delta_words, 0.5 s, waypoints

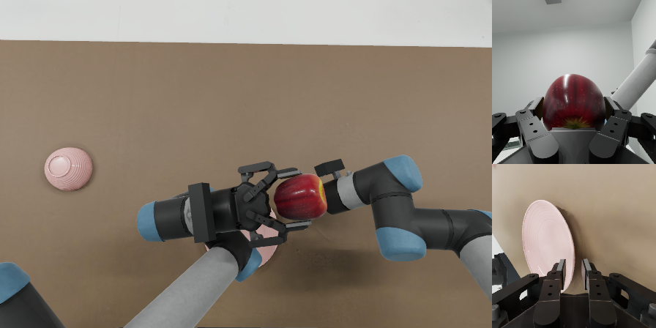R 125 803 18, -67 70 -24, 65 72 24, 21. L 93 511 33, 92 -38 14, 15 0 -99, 71. Camera 869, 1 99 17, 100 -1 0

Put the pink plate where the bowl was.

R left 36 down 36 near 18 tipaway 0 open 1 L right 0 close 40
